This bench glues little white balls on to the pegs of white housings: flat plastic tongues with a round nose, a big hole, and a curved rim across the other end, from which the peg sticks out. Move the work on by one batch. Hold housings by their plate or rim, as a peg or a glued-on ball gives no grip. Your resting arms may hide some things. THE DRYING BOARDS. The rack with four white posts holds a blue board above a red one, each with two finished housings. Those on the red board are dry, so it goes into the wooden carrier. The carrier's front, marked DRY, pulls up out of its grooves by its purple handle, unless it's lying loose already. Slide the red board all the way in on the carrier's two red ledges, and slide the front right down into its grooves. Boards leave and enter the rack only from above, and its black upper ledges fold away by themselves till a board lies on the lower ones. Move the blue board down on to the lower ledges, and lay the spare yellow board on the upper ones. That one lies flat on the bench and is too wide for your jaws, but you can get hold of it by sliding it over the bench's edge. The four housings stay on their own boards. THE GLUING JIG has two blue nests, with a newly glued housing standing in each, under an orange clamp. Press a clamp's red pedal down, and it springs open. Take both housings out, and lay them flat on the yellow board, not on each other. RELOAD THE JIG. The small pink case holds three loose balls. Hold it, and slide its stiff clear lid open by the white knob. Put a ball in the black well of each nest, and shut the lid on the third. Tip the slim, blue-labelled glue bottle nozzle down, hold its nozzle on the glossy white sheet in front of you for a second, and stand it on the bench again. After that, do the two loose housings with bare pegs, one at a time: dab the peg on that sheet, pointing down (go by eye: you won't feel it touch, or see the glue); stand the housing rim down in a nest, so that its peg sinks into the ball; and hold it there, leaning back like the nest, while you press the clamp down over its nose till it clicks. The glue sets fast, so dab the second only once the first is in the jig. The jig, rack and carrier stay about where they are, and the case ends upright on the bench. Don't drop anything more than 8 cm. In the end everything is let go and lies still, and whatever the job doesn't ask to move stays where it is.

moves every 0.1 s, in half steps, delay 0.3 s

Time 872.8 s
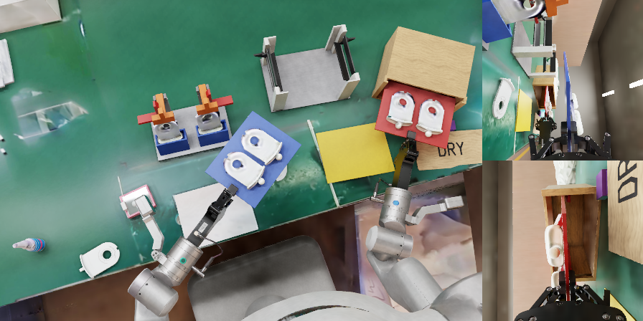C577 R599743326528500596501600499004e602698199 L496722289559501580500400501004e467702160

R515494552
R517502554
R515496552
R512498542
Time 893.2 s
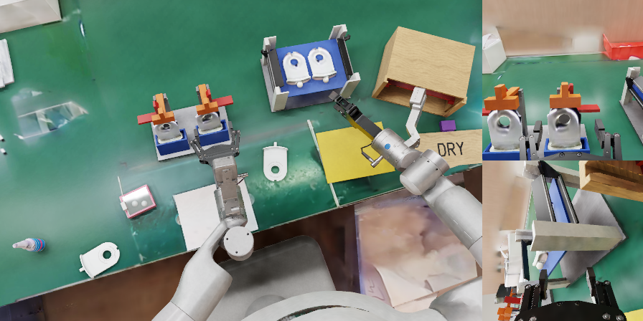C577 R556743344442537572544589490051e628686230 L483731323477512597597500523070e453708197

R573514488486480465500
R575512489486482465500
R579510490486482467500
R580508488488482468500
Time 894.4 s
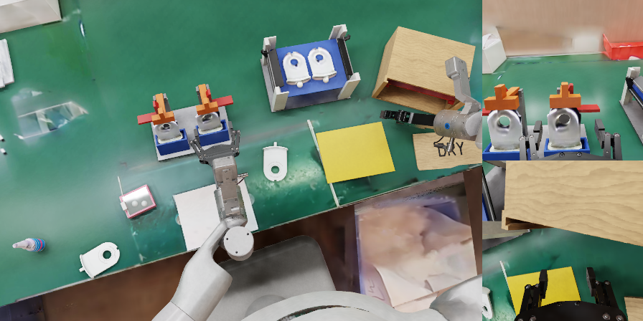C577 R591750336457582536587548495051e643656246 L483731323477512597597500523070e453708197

R569494491490490475500
R565492497494492476500
R565490497492492475500
R564490494490492475500
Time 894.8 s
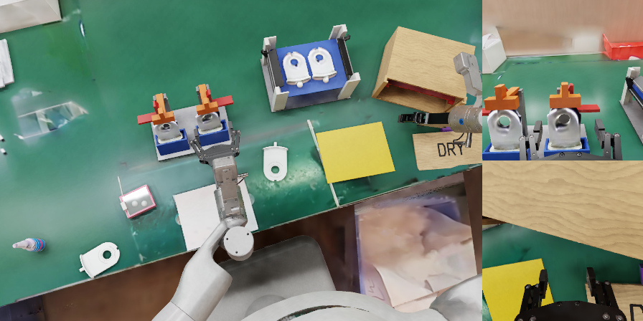C577 R603750334469591528595533498051e643650248 L483731323477512597597500523070e453708197

R562488502494492478500
R534490505497496487500
R528492503499498489500
R529492501497496489500
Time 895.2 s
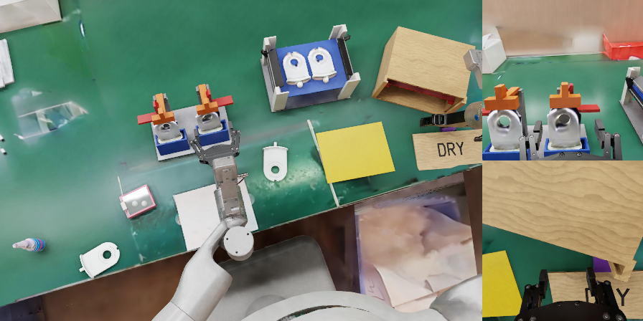C577 R616749332484597520599516503051e643644251 L483731323477512597597500523070e453708197

R533492499497496487500
R524492504498498491500e499492504
R520494501498496491500
R515492506500498494500
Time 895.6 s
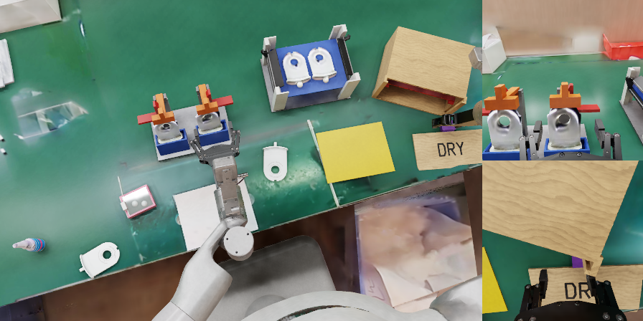C577 R622748331491598517600508505051e643643252 L483731323477512597597500523070e453708197

R515492506
R515494504499498496500
R518496503500498494500
R512496503500500494500
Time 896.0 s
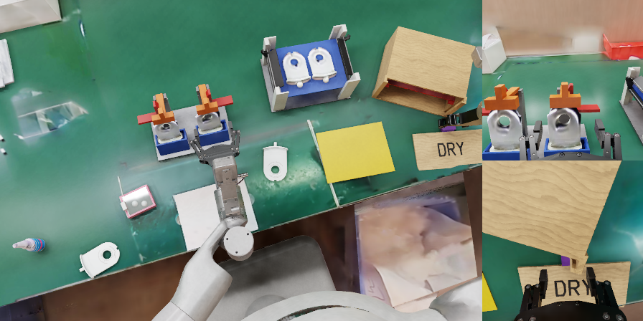C577 R626747331496599516600503506051e643642253 L483731323477512597597500523070e453708197

R510498503
hold
hold
hold
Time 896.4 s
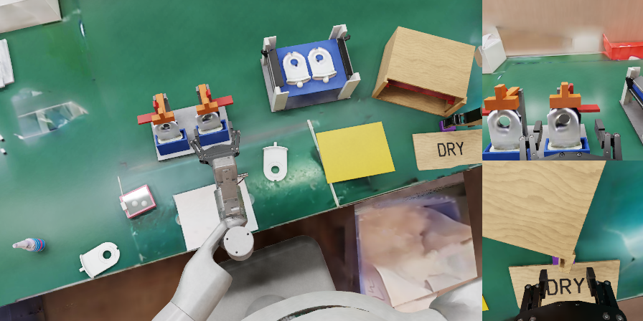C577 R629747331500599515600499507051e643642253 L483731323477512597597500523070e453708197

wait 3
R497518503
R495534505500498500500
R485538509
R487528511
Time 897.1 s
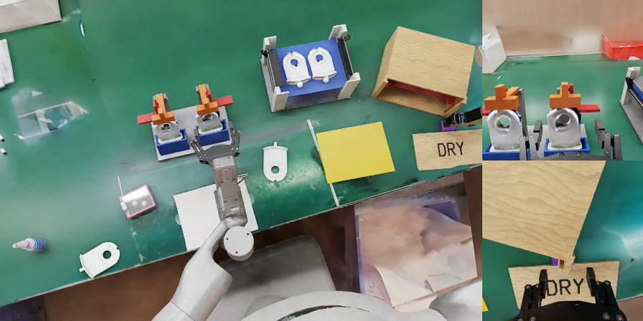C577 R629747331500599515600499507051e643643253 L483731323477512597597500523070e453708197

R492516508e496506509
R495514505e497496510
R502508509
R500508508
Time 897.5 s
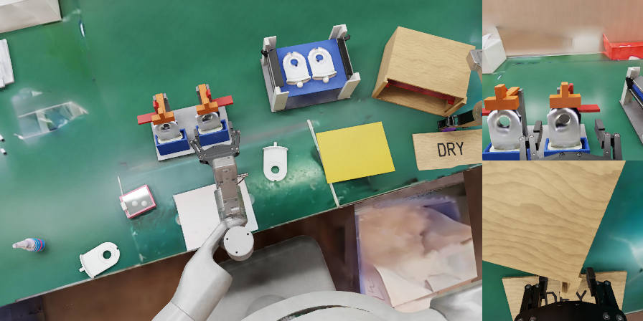C577 R629753332500599514600498508051e641654252 L483731323477512597597500523070e453708197

R497512503
R499512504
R497512503
R497512503e498498508
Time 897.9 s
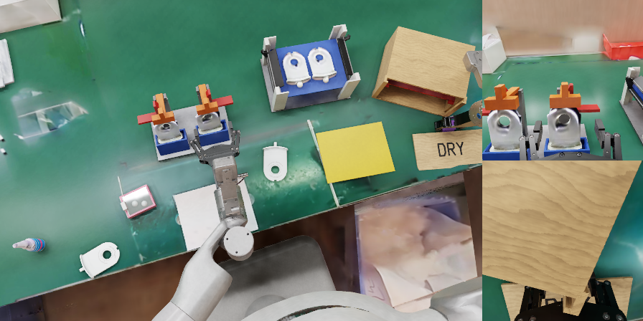C577 R628756333500599515600499508051e641655253 L483731323477512597597500523070e453708197

R499508502e500492508
R503496505
R501496502
hold
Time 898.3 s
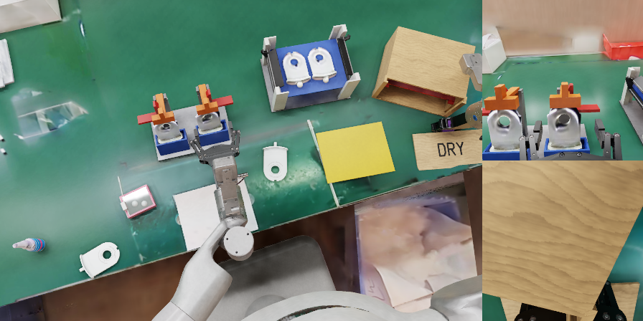C577 R627759333500599514600499508051e640656254 L483731323477512597597500523070e453708197

hold
hold
hold
hold
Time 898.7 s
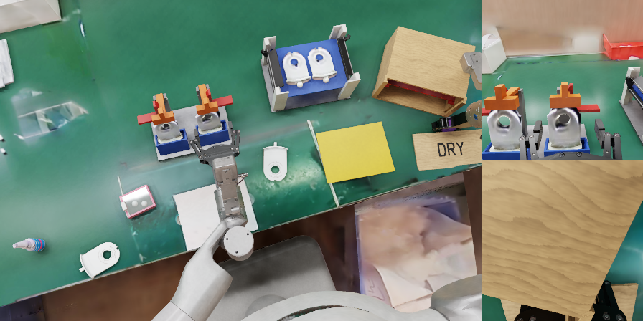C577 R628759333500599515600499508051e640656254 L483731323477512597597500523070e453708197

hold
R500500500500498500460
R500500500500498500460
R501500502500500500460
R501498502500500500467
R499498502500500500467
R499498502500500500467
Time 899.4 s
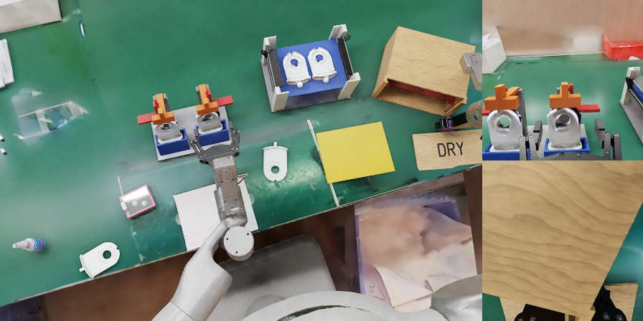C577 R628759333499599515600499509034e640655254 L483731323477512597597500523070e453708197

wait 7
Re497526487
Re493552473
R496508493e486568467
R495512488e486556474
R494510492
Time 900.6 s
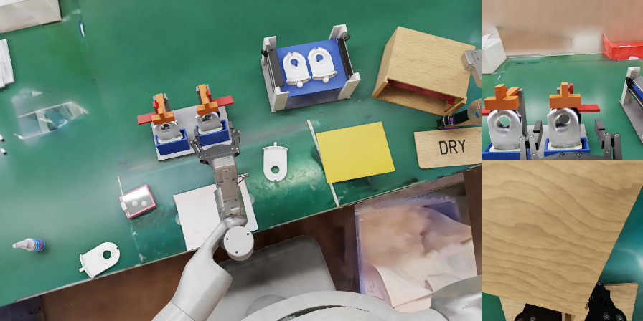C577 R628757334500599515600498509034e639658253 L483731323477512597597500523070e453708197

R495506497
hold
hold
hold
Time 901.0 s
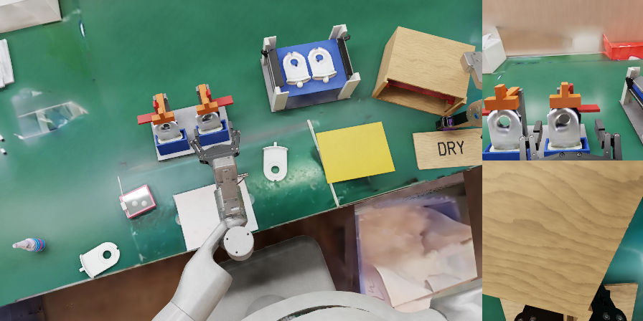C577 R628758334499599515600499508034e637667249 L483731323477512597597500523070e453708197

hold
R502464499504500499490
R501430496509500498490
R502424486522502495490
R496440474531504494490e536444419
R491456463531504494490e523468407
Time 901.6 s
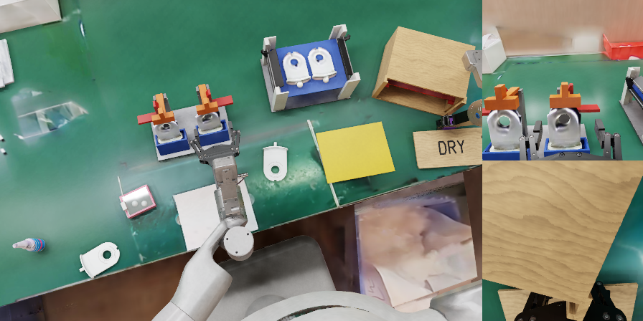C577 R627754334499599517600500508034e639666247 L483731323477512597597500523070e453708197

R491458464532502490490
R484458473535504493490
R480458482536506497490
R478456490536506497490
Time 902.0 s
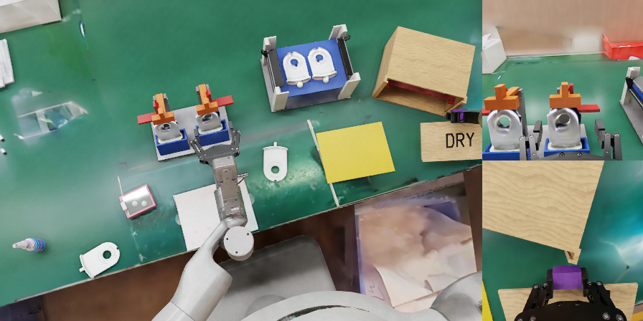C577 R626739334504592540600494504034e643660232 L483731323477512597597500523070e453708197

R479456494536506495490
R478456498536506495490
R475458500536506497490
R475462502536504497490
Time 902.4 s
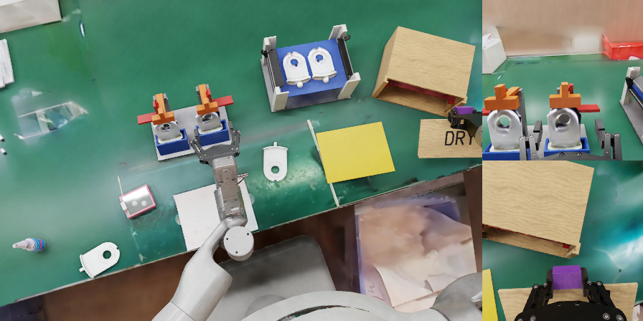C577 R623729333510577563599488498034e640665216 L483731323477512597597500523070e453708197

R474462505536504497490
R473466509535506495490
R470464513536504495490
R466462518538504498490
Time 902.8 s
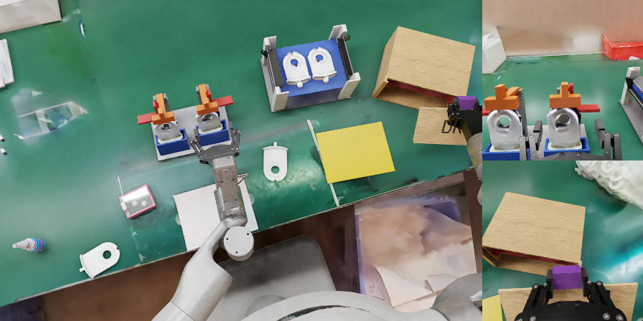C577 R619719334516556582599486491034e636668206 L483731323477512597597500523070e453708197

R468464520538504498490
R468466527538504498490
R470466529536504495490
R472474528532504496490
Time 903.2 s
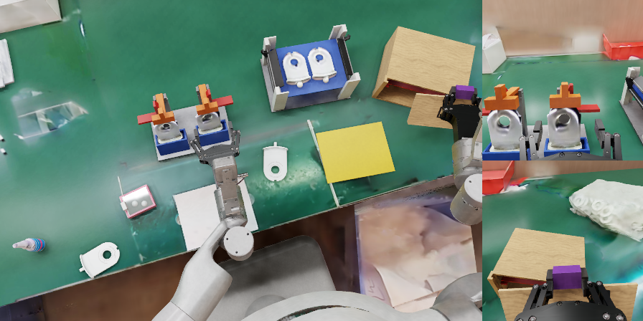C577 R614710338521531593597485483034e633673205 L483731323477512597597500523070e453708197

R475482524525502498490
R480486522518502501490
R485486519515502500490
R489490511510502501490
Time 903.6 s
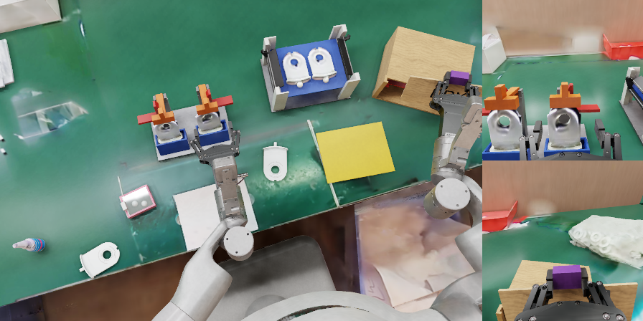C577 R609704343524507597596486477034e629680209 L483731323477512597597500523070e453708197

R492500508508502500490
R492504508508500500490
R493508511506500500490
R492506508506500500490
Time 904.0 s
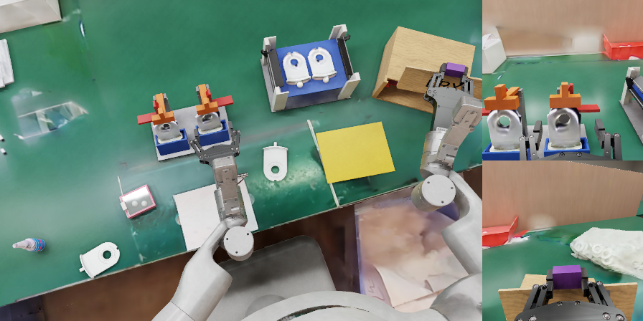C577 R606702346526498597596488474034e626685213 L483731323477512597597500523070e453708197

R492506508506500500490
R494506507
R497502503
hold
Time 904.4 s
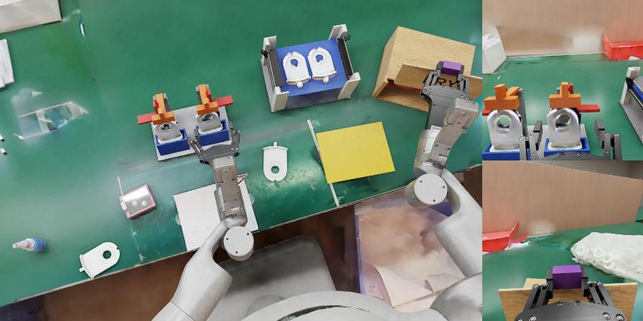C577 R605703347526493596596488473034e624688214 L483731323477512597597500523070e453708197

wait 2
R496512499
R496528499504498501490
R499528504
R502518509
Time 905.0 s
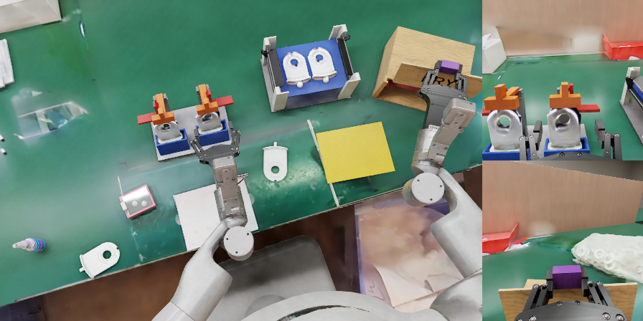C577 R605704348526492596596488473034e624689215 L483731323477512597597500523070e453708197

R499504512
R497502512
R491502510
R488504507
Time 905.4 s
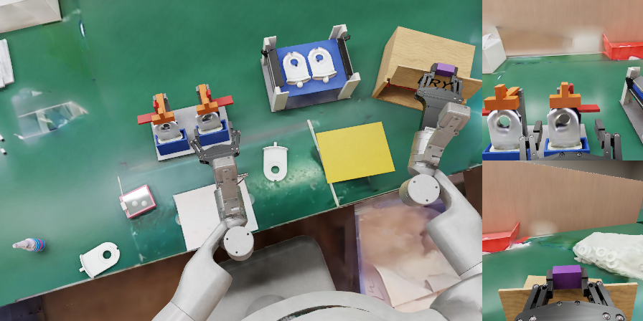C577 R605708349526491596596489473034e622691216 L483731323477512597597500523070e453708197

R493512504
R498516501499500502490
R500518500
R501514496499500504490
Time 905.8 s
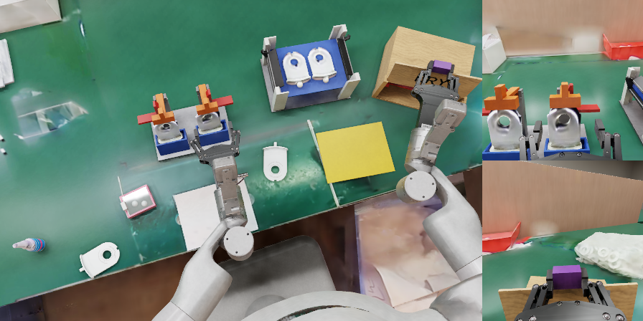C577 R603708350526491596596489473034e621692218 L483731323477512597597500523070e453708197

R503514495500500506490
R505516495500500508490
R507516496500498508490
R508516494500498508490
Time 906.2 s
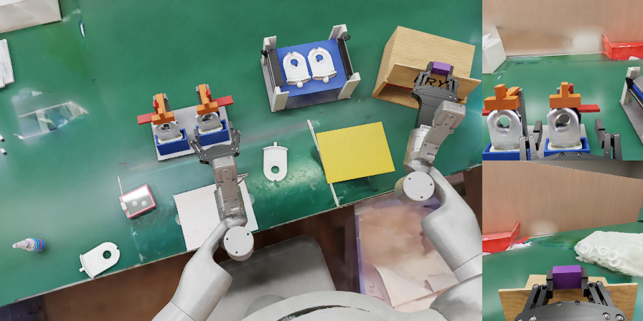C577 R604710350526490596596490473034e620692218 L483731323477512597597500523070e453708197

R503512495
R501510496
R501508498
R501508498
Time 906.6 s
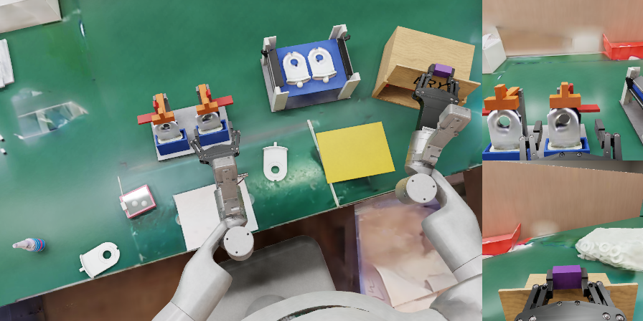C577 R605712350526490596596496473034e620693217 L483731323477512597597500523070e453708197

R501508498
R501506498
R501506498
R501506498
R501506498
R501506498
R501504498
R501504498
R501504498
R501504498
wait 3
R501526498
R501550498499500502490
R498536499
R499526502
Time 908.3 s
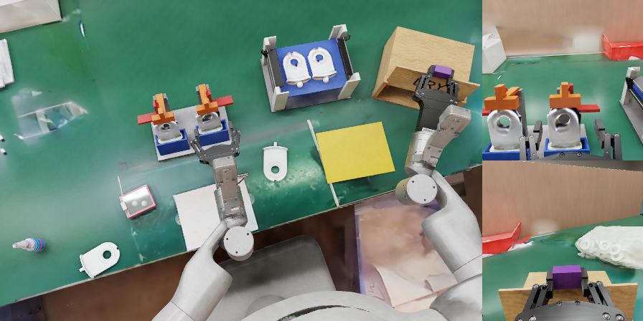C577 R606714349526491596596497473034e619693217 L483731323477512597597500523070e453708197

R499528502504500501490
R499532502
R499518504
R499512504
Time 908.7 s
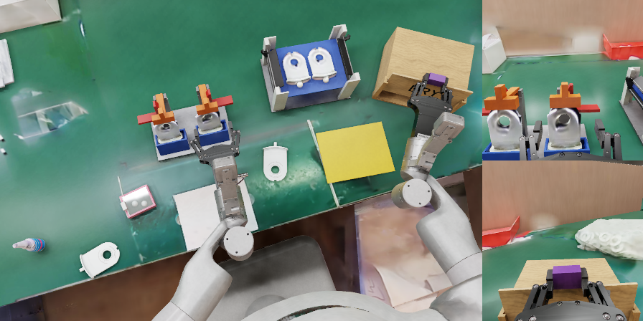C577 R606722349526492596596498473034e617695218 L483731323477512597597500523070e453708197

R499510504501500502490
R499512504
R499510504
R499508504
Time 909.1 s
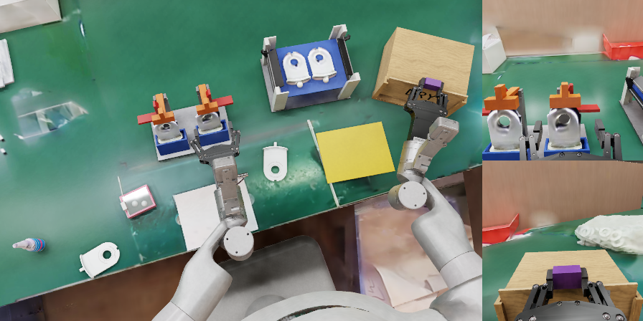C577 R606727349526491596596498473034e615697219 L483731323477512597597500523070e453708197

R499506504
R499506504
R497506503
R497500503
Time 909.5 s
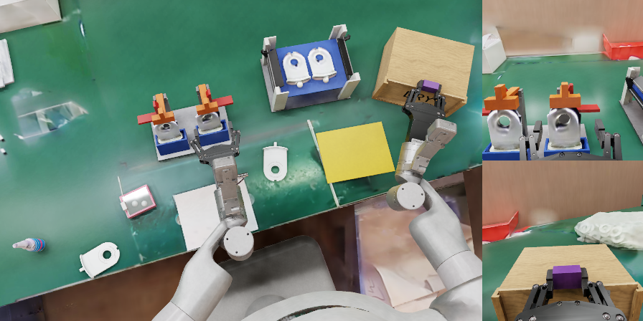C577 R606730349527492596596499473034e614697219 L483731323477512597597500523070e453708197

hold
hold
hold
hold
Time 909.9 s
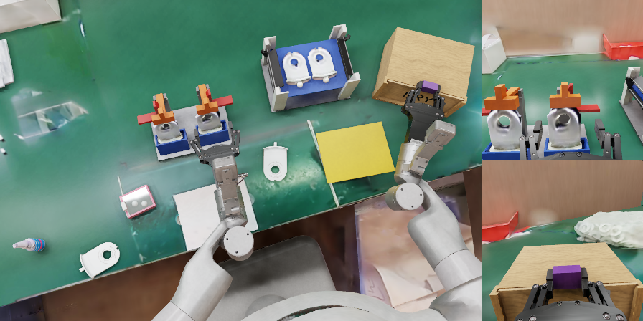C577 R606731349527491596596500473034e613698220 L483731323477512597597500523070e453708197

hold
R498500499500500500523
R500500500500500500523
R486504474496498501520
R475508446494496500505
R474512441492496500500
R472516464484494500500
R467514483475492500500
